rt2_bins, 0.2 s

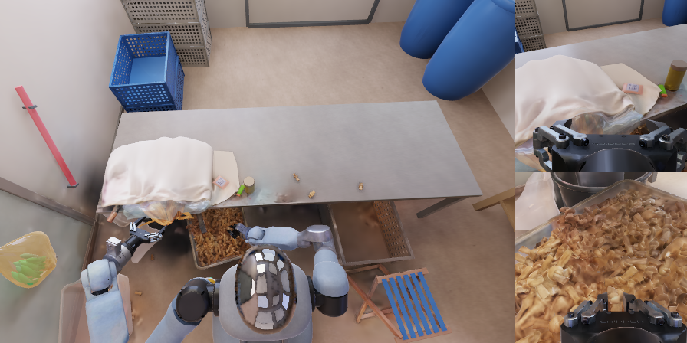R 375 191 -243, 34 59 -73, 86 -52 -2, 21. L 307 445 242, 76 -32 -56, -40 -92 -1, 103. Camera 9 14 1273, 45 -2 -89, -4 -100 0

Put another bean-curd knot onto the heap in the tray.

0 126 131 119 125 127 133 255 128 128 128 128 128 128 0
